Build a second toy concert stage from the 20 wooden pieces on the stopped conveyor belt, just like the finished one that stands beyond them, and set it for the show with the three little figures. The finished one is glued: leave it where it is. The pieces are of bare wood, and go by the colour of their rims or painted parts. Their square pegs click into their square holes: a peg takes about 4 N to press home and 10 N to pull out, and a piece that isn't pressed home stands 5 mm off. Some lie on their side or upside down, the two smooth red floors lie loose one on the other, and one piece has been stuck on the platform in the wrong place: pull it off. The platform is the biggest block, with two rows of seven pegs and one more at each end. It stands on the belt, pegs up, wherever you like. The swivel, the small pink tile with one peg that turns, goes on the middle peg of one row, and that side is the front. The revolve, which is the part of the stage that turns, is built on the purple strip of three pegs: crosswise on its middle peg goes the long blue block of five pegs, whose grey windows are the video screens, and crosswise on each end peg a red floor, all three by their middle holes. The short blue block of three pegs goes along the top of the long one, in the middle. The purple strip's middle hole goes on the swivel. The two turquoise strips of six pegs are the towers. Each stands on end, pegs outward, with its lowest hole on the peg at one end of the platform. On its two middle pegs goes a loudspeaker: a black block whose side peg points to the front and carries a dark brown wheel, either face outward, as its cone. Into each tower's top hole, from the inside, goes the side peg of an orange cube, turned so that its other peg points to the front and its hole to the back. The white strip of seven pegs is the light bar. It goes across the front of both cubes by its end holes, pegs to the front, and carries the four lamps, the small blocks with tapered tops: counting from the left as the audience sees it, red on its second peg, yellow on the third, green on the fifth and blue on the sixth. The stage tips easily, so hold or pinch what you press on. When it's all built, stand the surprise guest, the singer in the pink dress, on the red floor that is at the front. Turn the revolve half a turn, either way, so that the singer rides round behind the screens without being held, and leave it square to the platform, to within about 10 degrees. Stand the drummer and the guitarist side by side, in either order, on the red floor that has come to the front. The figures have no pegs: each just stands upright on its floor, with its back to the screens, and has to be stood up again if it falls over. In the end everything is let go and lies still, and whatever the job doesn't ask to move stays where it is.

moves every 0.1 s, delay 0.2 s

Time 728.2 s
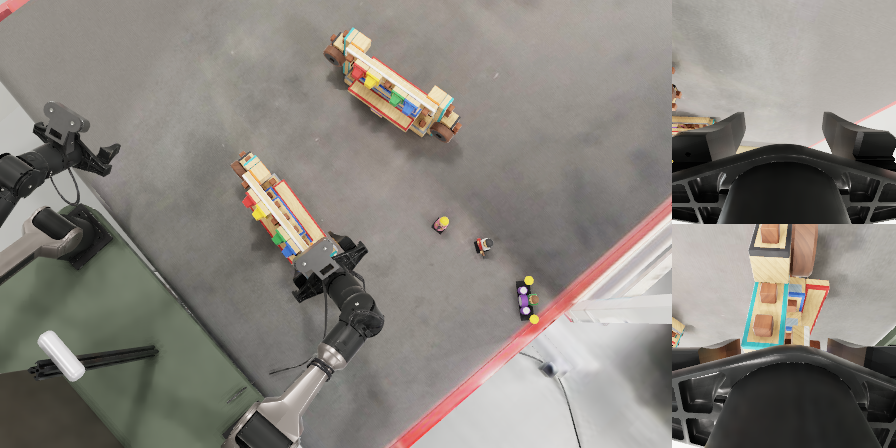C582 R488828285463576553424507436083 L380820337530579553414499551084

hold
R500500500500500500494
R500500500500500500494
R500500500500500500488
R500500500500500500488
R500500500500500500488
R500500500500500500488
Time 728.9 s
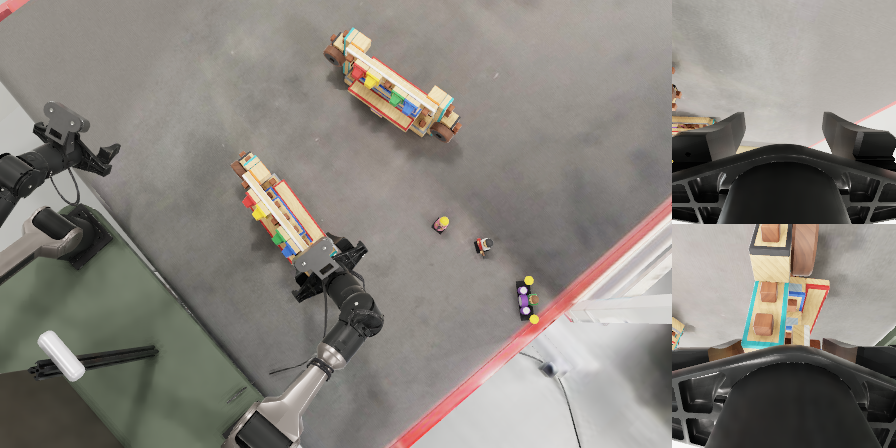C582 R488828285463576553424507436068 L380820337530579553414499551084

R500500501500500500488
R500500500500500500488
R500500500500500500488
R500500500500500500494
R500500500500500500494
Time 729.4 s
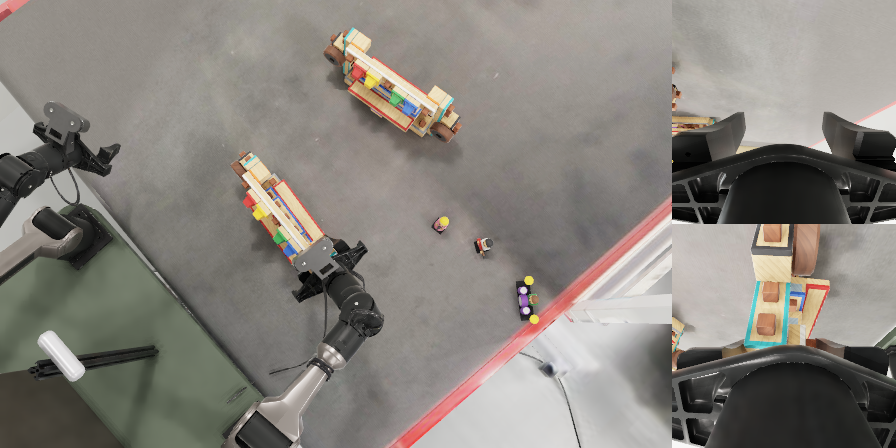C582 R488828285463576553424507436059 L380820337530579553414499551084

R500500500500500500494
R500500500500500500504
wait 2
R500500500500500500525
R499500500500500500525
R499500500500500500515
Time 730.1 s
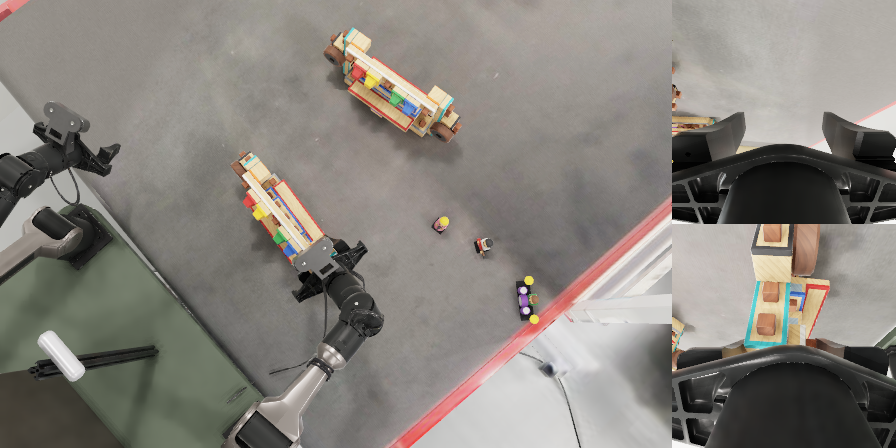C582 R488828285463576553424507436068 L380820337530579553414499551084

hold
R500492500501501499500
R500484500502502498500
R502469501504505496500
R503456502506507494500
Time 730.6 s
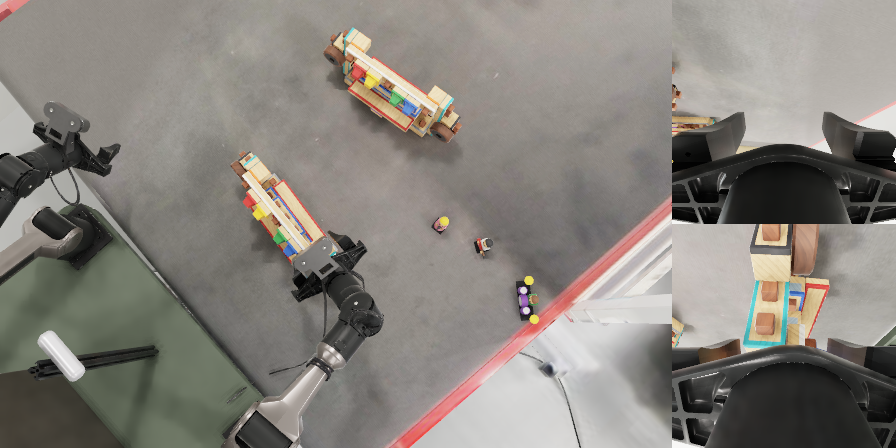C582 R488828285463576553423507436083 L380820337530579553414499551084

R517460504505511492500
R530469507503515491500
R534480507502515492500
R541484507501517491500
R548487508501519491500
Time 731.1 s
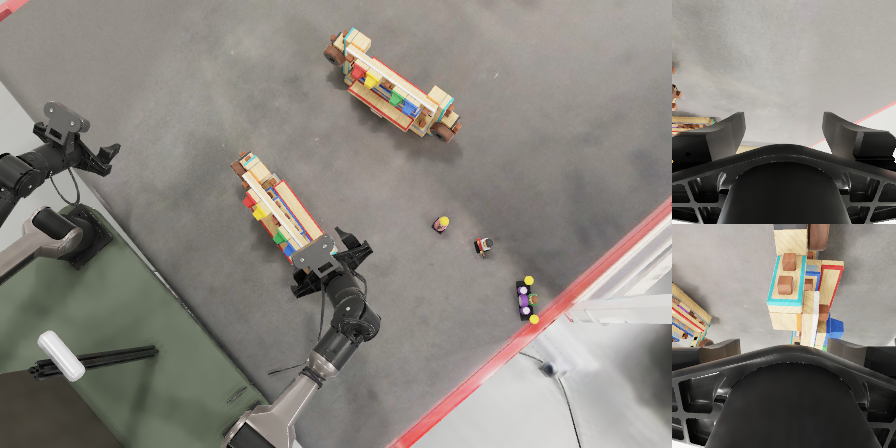C582 R493815286476577559417515447083 L380820337530579553414499551084

R543490507501517492500
R546490506502519492500
R550488505503520491500
R545488505503518492500
R547486503504519491500
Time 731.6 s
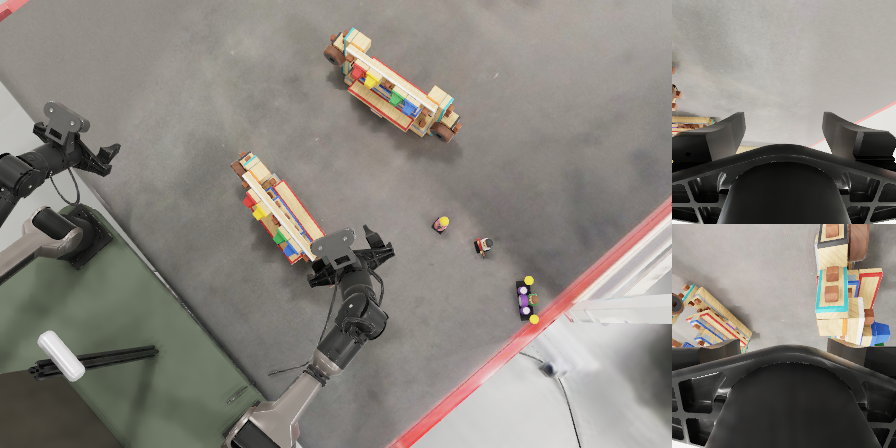C582 R506813288494580560409520464083 L380820337530579553414499551084

R551484502505521490500
R545483502505518490500
R548481501506519490500
R552479500506521489500
R546480500506518490500
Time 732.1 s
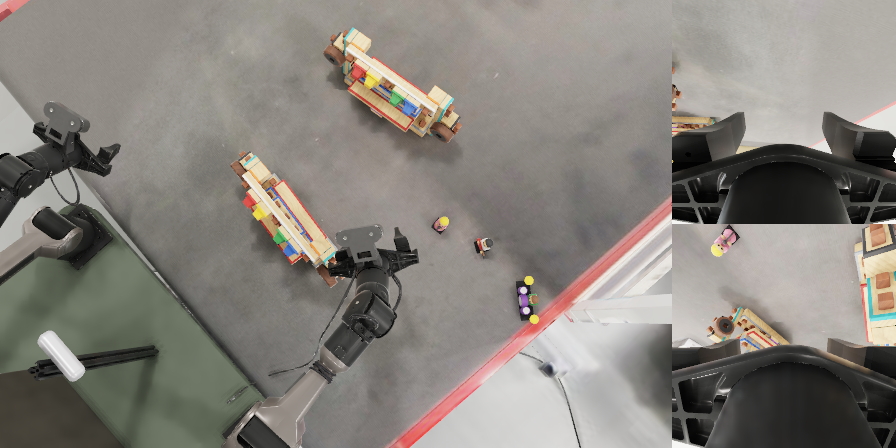C582 R520812289511580559405525484083 L380820337530579553414499551084

R549478498508519488500
R553476496509521487500
R545476497509517487500
R548475496510518487500
R552473495511520485500
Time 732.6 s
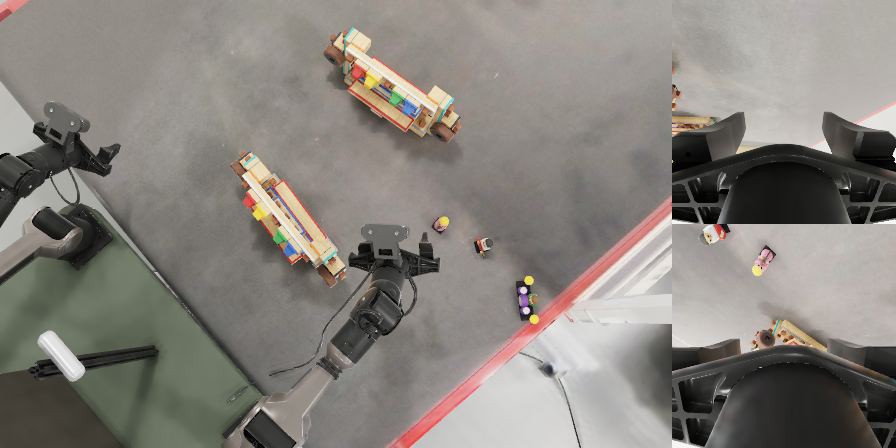C582 R533811288528577557405529508083 L380820337530579553414499551084

R558471493513523484500
R560469492515523482500
R558469492517521481500
R555471494519519481500
R547479498523514481500
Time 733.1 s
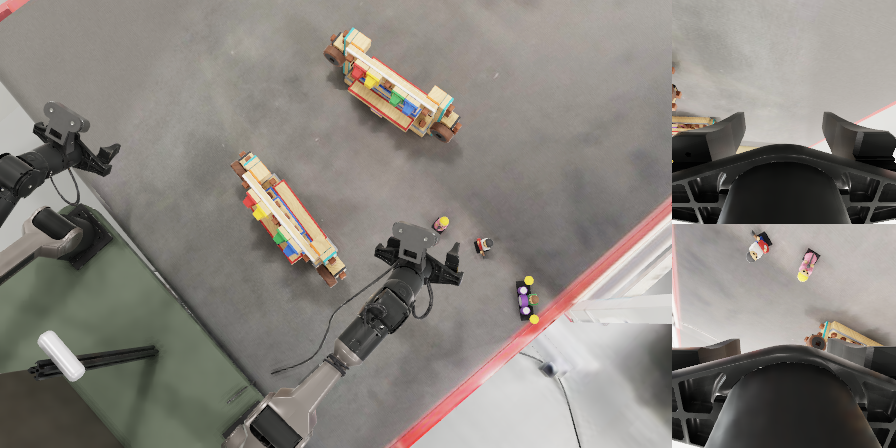C582 R550810285549569553413534536083 L380820337530579553414499551084

R540485502526510480500
R528493509527503482500
R518498516527497485500
R511493517523494486500
R504493519520492489500
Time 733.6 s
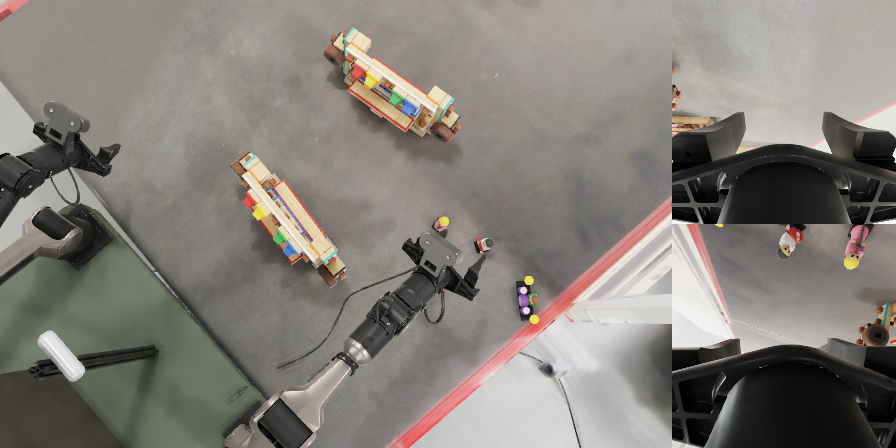C582 R562821285564552557424528559083 L380820337530579553414499551084

R499495521518489492500
R495498522518488494500
R495489518515489493500
R490490517514488494500
R487489517514488495500
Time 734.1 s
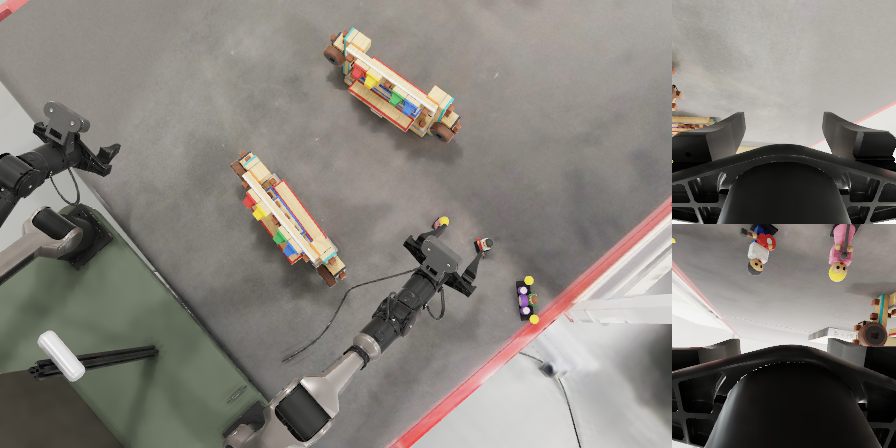C582 R563836290559545567421514560083 L380820337530579553414499551084

R485491518514487496500
R486490517513488496500
R490481514511489494500
R491477512511490493500
R492475512510491493500
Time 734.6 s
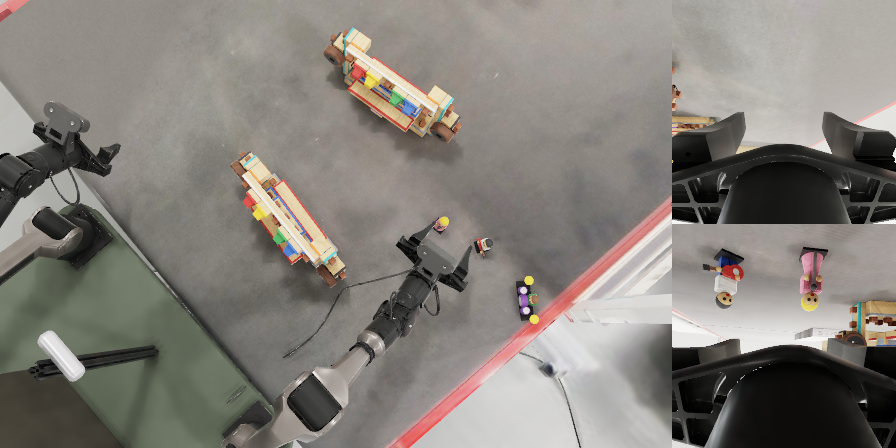C582 R559846293551543574417504555083 L380820337530579553414499551084

R491476512510491493500
R492476511510492494500
R492475511510492494500
R492475511510492493500
R492474511509491493500
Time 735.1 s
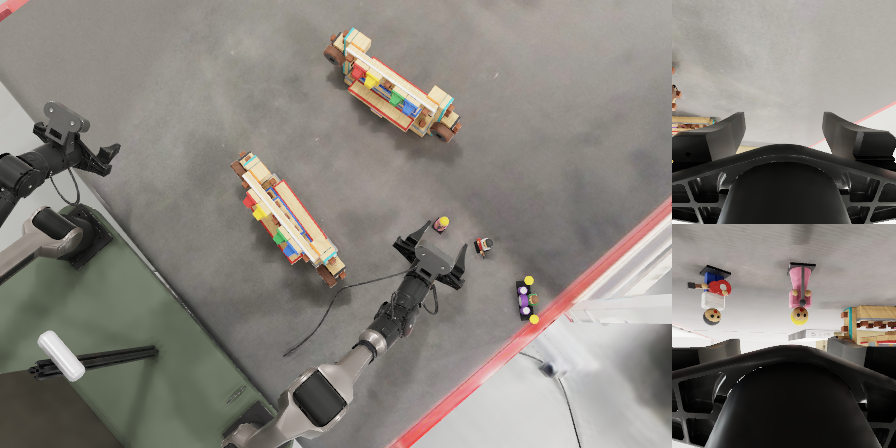C582 R558850294548543576415500553083 L380820337530579553414499551084

R492474511509491493500
R494471510509492493500
R494468510509493492500
R495466509509493492500
R495465509509493491500
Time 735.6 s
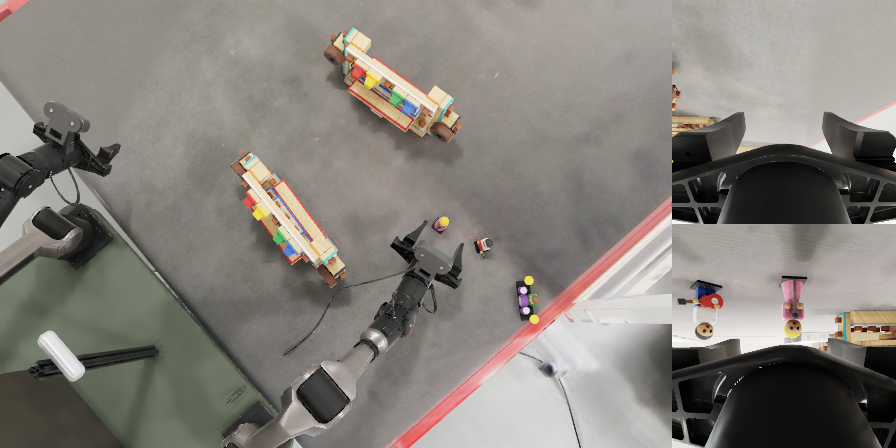C582 R556853295546543578415498552083 L380820337530579553414499551084

R495465509509493491500
R496465509509493491500
R496468508508494492500
R497473506507496494500
R498479505505498496500
R499488503503499498500
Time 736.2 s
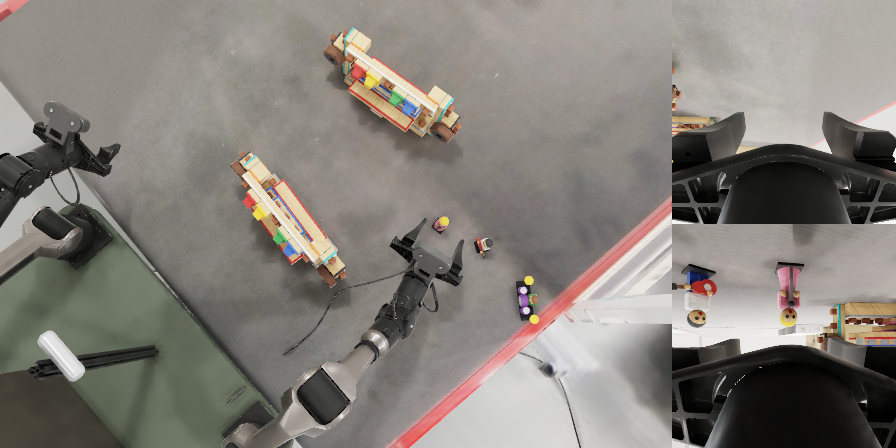C582 R556848297544537582412499548083 L380820337530579553414499551084

R500494502
R500498501
hold
hold
hold
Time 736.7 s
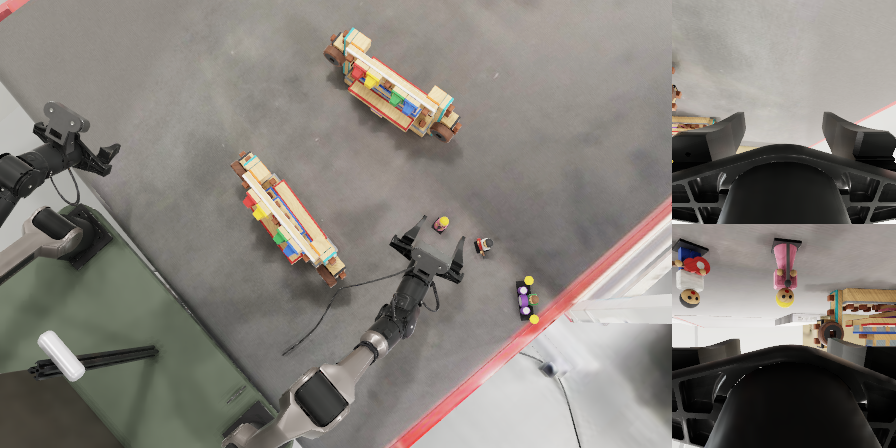C582 R555845297544534583412499547083 L380820337530579553414499551084

R499508503501500500460
R499516505501500500460
R501523509501500501469
R503528511500500502488
R503525511
R502520511
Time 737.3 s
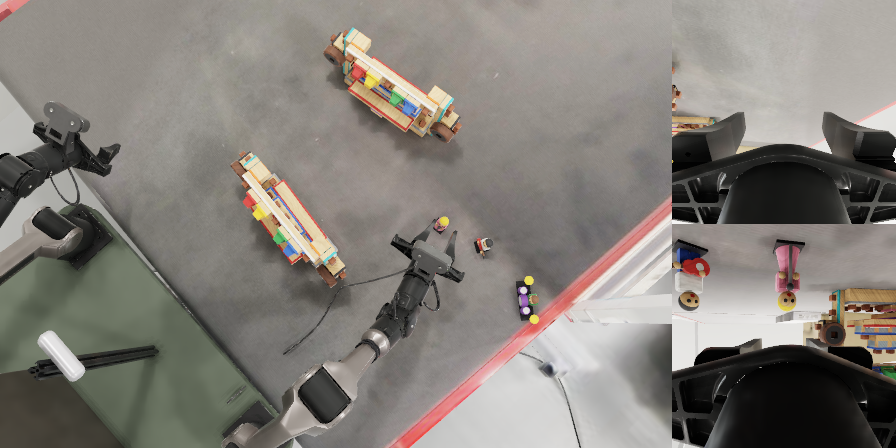C582 R557848299545532583412500547038 L380820337530579553414499551084

R501516510
R501514508
R500513507
R500512507
R500512507
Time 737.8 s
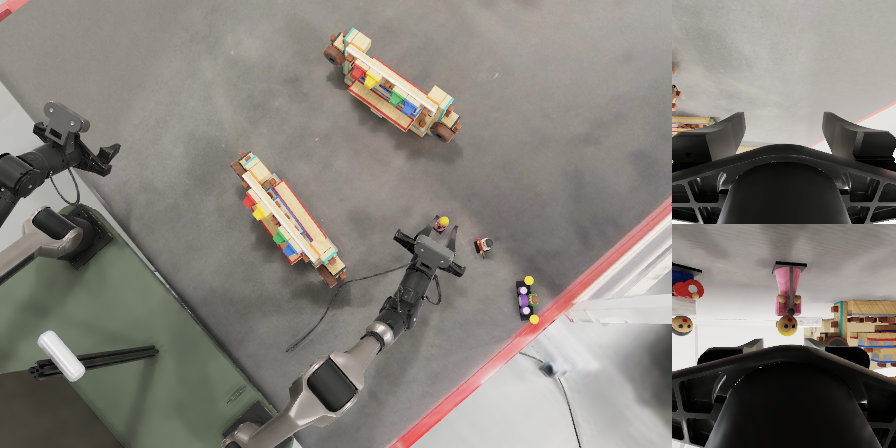C582 R558853302544533583412500547038 L380820337530579553414499551084

R500512507
R499510505
R498508504
R498506503
R498505502
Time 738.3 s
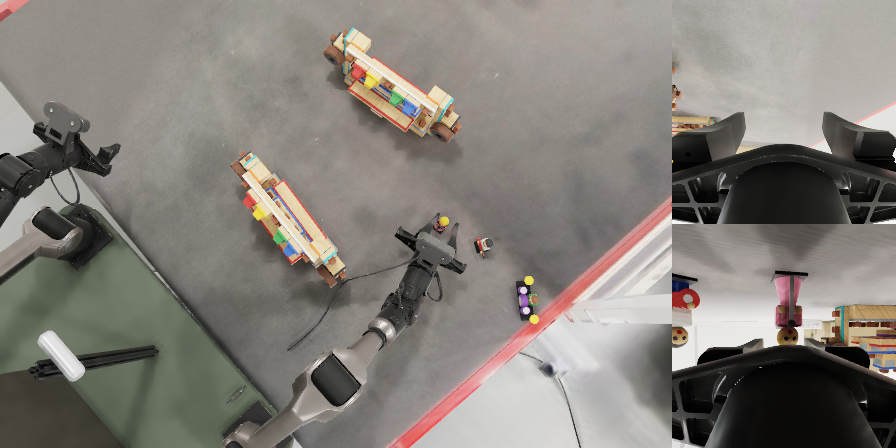C582 R559856303544533583412499547038 L380820337530579553414499551084

R497506502
R497506502
R498505501
R499503501
R499502500
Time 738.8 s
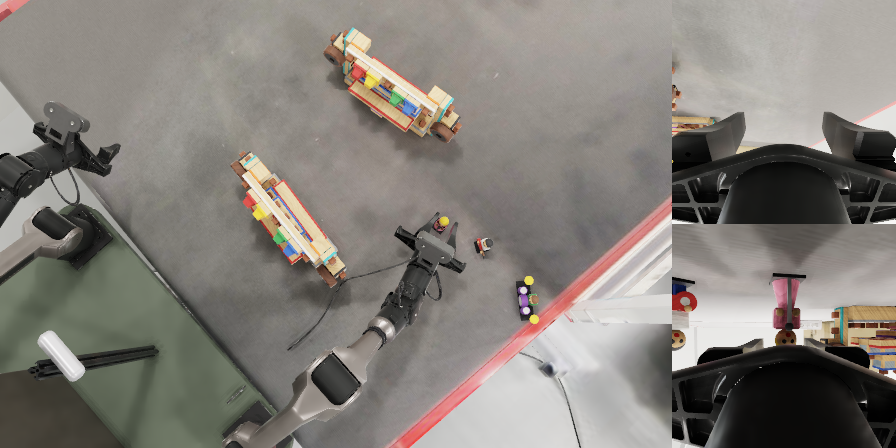C582 R559857304544533584412499547038 L380820337530579553414499551084

hold
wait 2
R500501500500500500495
R500501500500500500495
R500500500500500500492
R500500500500500499492
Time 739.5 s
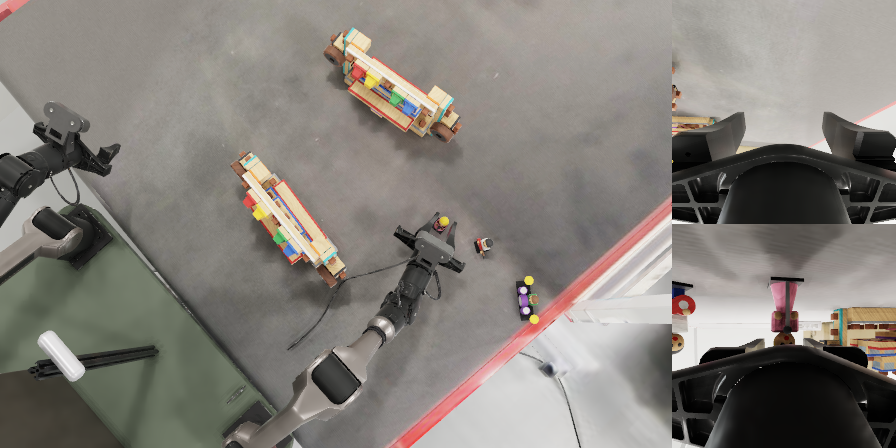C582 R559857304544533583412499547034 L380820337530579553414499551084

R500500500500500500492
R500500500500500500492
R499501500500500500492
R500500500500500500492
R500500500500500500492
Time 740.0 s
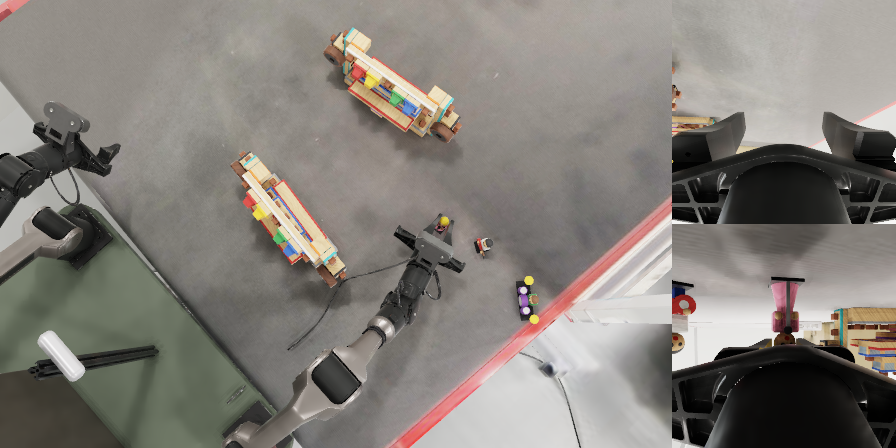C582 R559857304544533583412499547020 L380820337530579553414499551084

R499500500500500500495
R500500500500500500495
R500500500500500500506
hold
hold
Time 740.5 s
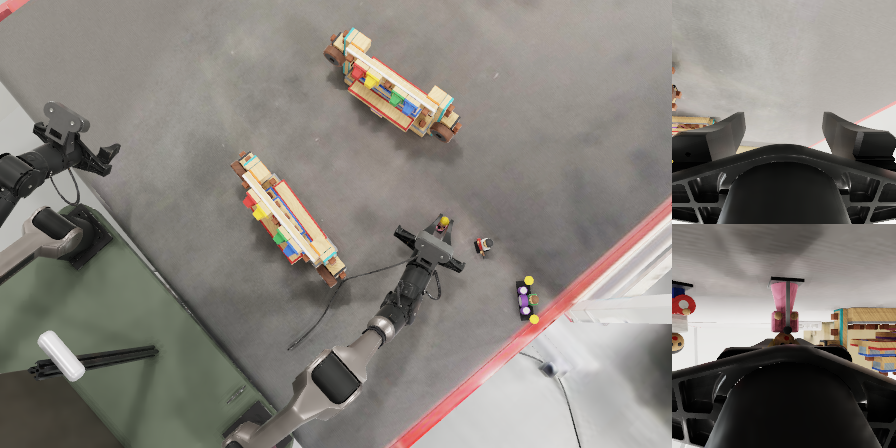C582 R559857304544533583412499547019 L380820337530579553414499551084

hold
R499491500
R499482501
R496468500501500499500
R494455499501500497500
R482446505502497496500
R471443512502495495500
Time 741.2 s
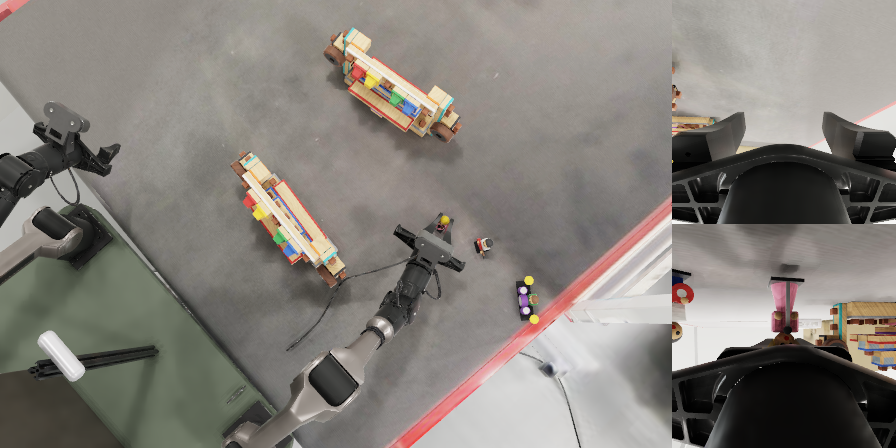C582 R558850304545532584412499547019 L380820337530579553414499551084

R464454516501494496500
R463465517501494497500
R465474516500494498500
R477485510499497499500
R476487510499496499500
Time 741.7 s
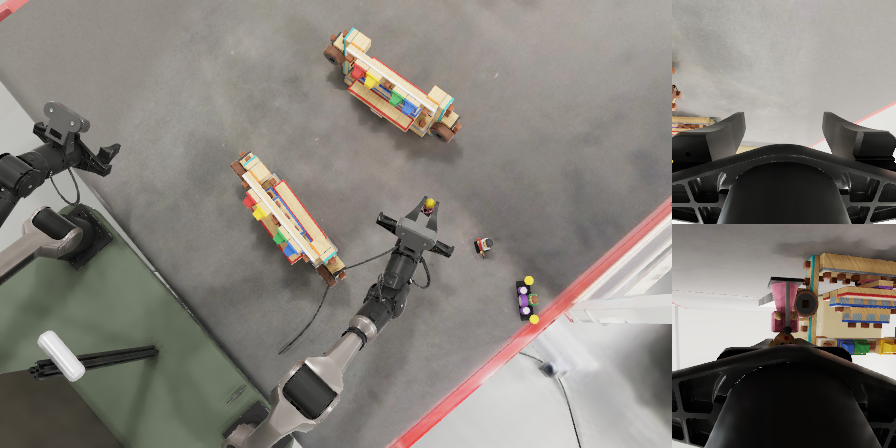C582 R544832311538526589408503539019 L380820337530579553414499551084

R473486511500496499500
R467483513500495499500
R475487510500496499500
R474487510500496499500
R471488510500495499500
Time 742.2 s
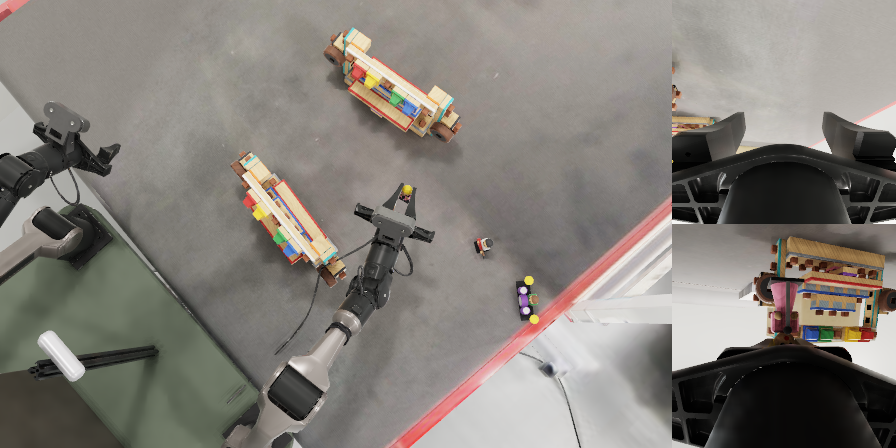C582 R532826317532525592405505531019 L380820337530579553414499551084

R466487512500494499500
R476490508500496500500
R473491508500496500500
R469491509499495500500
R464490510499494500500
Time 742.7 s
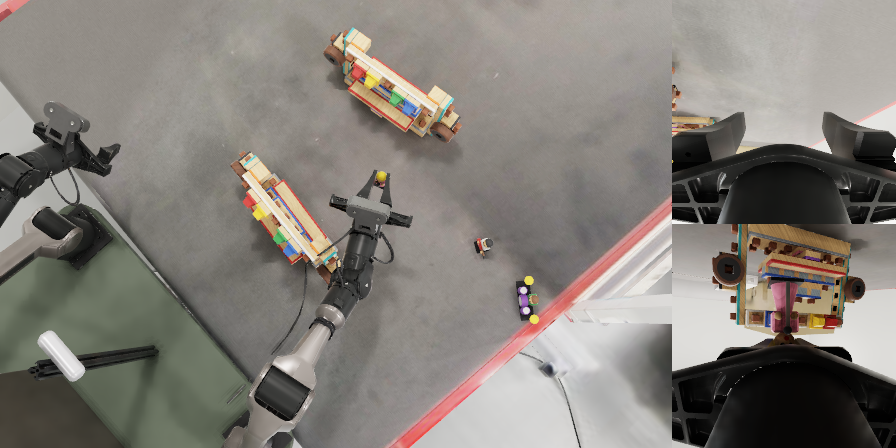C582 R519822322524523594403506523019 L380820337530579553414499551084

R474492507500496500500
R472493506500495500500
R468493507499495500500
R463491508500494500500
R474493505500496499500
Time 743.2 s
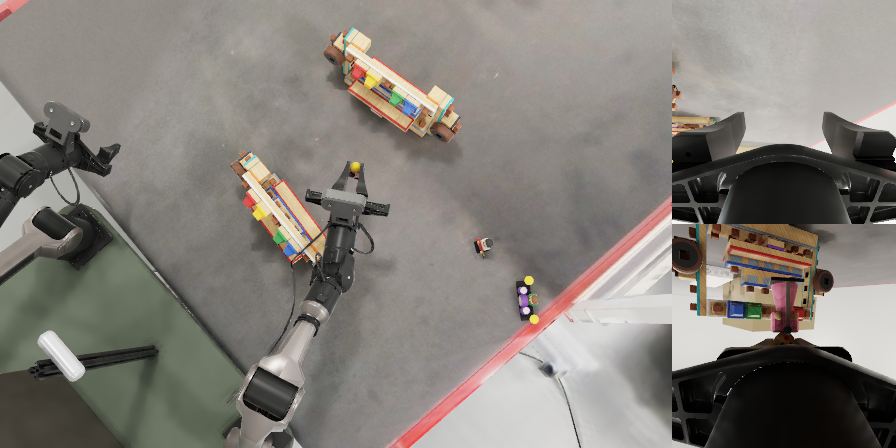C582 R506819326516522596401506515019 L380820337530579553414499551084

R472493504500496500500
R469493504500496501500
R464490505501495501500
R475493504501496500500
R474490503502497501500
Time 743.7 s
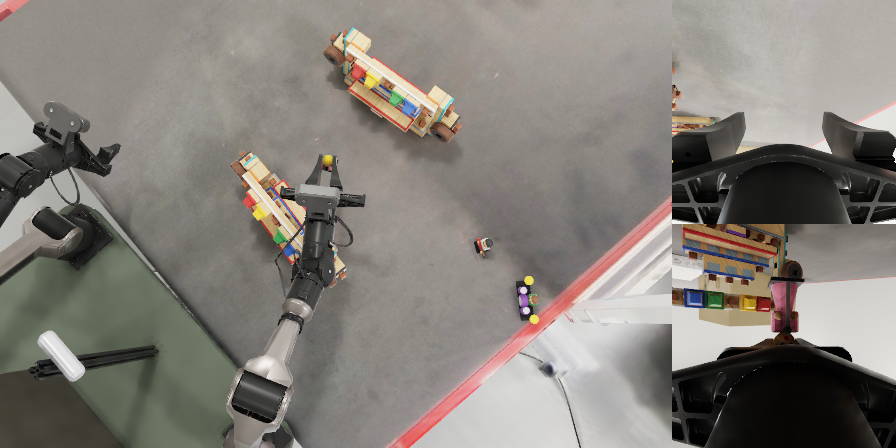C582 R489815329506520598400506505019 L380820337530579553414499551084

R472486503504498503500
R466482503506498504500
R475485502505498503500
R473484501506498504500
R470482500506498504500
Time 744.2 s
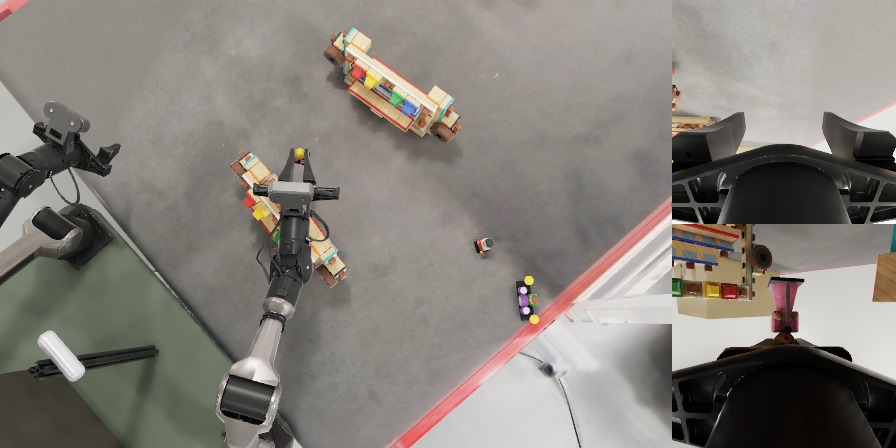C582 R477811331502516599400502501019 L380820337530579553414499551084

R464480500507498505500
R474484500506498503500
R473484498506498504500
R470484496507499505500
R464481495507499506500
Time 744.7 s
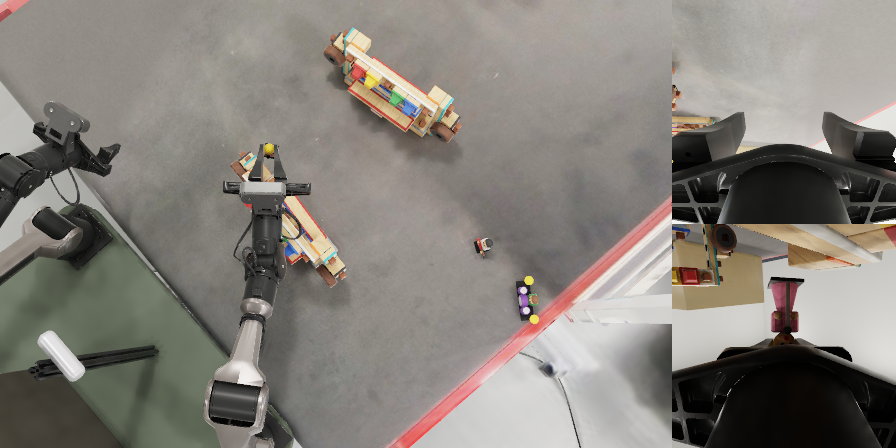C582 R465806331498509600400496498019 L380820337530579553414499551084

R473484497506499504500
R472485494506500504500
R470486491506501505500
R464485489507501507500
R474488492506501504500
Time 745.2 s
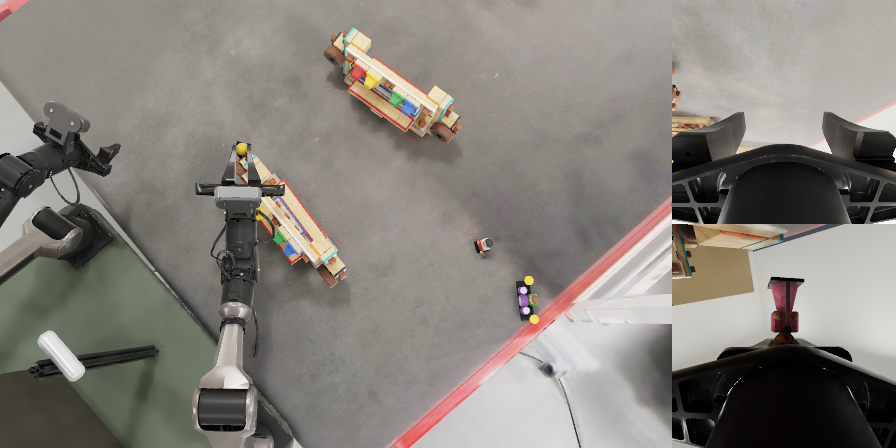C582 R452801329498502600401487498019 L380820337530579553414499551084

R475492487505503504500
R475496481504506506500
R476497482503506506500
R482506477500511505500
R489516473497515504500
